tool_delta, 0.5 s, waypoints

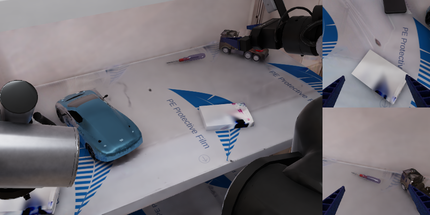R 213 411 834, -65 25 72, 74 -1 67, 103. L -267 459 373, -43 72 54, 78 -1 63, 102. Camera 553, 0 63 78, 100 0 0

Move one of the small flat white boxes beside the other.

R456395462549494485500 L488508526539490451497
